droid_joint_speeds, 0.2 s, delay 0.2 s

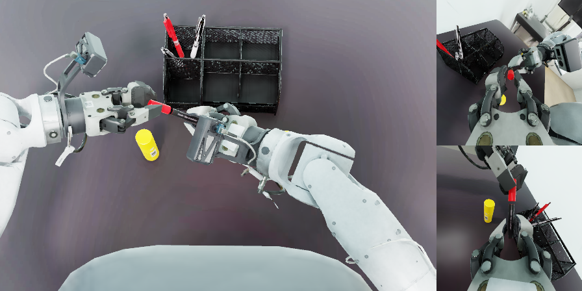R joints -60 -65 47 -89 -82 -31 7, 463 50 153, 42 86 -31, 89 -31 35, 13. L joints 65 -67 -79 -80 14 -47 -59, 469 111 195, 28 -92 -26, -77 -38 51, 14. Camera 172 -8 1010, 28 1 -96, 4 -100 0

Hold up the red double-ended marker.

[0.00, 0.00, 0.00, 0.00, 0.00, 0.00, 0.00, 1.00, 0.03, 0.00, 0.00, -0.05, 0.01, 0.03, 0.01, 1.00]
